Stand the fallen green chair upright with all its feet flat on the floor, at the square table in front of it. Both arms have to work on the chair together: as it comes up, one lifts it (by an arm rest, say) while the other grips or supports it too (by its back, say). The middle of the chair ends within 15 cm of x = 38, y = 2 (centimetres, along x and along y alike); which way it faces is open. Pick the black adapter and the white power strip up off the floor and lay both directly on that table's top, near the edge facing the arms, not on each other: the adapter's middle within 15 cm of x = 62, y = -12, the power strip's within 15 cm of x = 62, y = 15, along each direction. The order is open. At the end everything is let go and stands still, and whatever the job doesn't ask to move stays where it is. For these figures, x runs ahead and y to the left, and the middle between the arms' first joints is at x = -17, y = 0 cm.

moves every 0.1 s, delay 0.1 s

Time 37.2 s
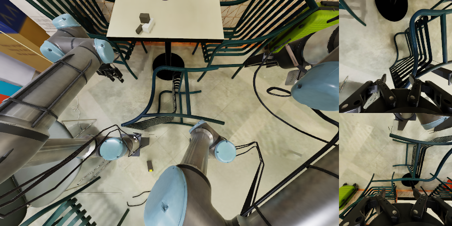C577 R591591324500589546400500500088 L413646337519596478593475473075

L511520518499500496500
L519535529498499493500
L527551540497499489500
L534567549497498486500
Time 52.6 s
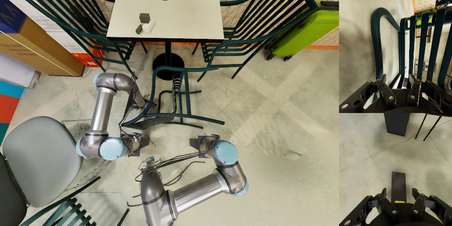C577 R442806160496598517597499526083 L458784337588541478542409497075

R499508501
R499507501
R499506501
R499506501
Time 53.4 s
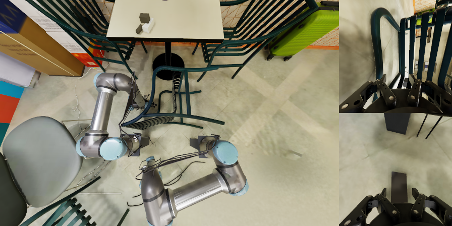C577 R442809160496598517597499526083 L458784337588541478542409497075

R499504501
R499504501
R499504501
R499504501
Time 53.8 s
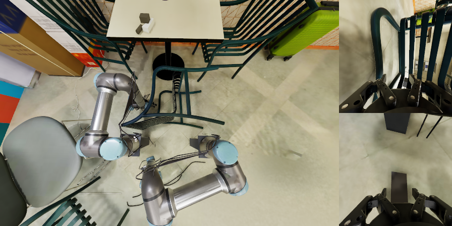C577 R442810160496598517597499526083 L458784337588541478542409497075

R500504501
R500504501
R500504501
R499503501
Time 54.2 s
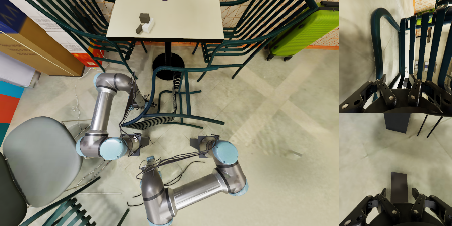C577 R442811161496598517597499526083 L458784337588541478542409497075

R499502500
R499502500
hold
hold
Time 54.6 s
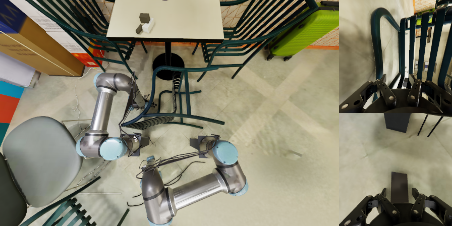C577 R442812161496598517597500526083 L458784337588541478542409497075

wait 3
R501500500500499500460
R501499500500499500460
R500499500500499500460
hold
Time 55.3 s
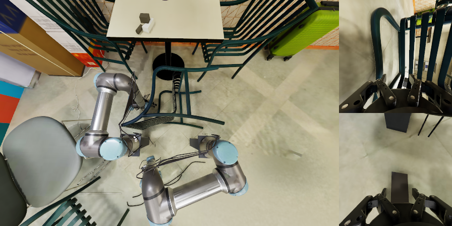C577 R442812161496598517596499526073 L458784337588542478542409497075

R500499500500500500460
R500499500500500500460
R501497500500500500460
R500497499500500501460
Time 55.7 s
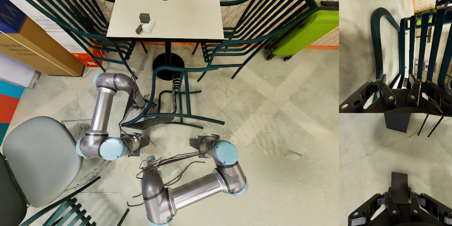C577 R443812161496598517596499527052 L458784337588542478542409497075

R499497499500500501460
R498497499
R498497499
R498497499
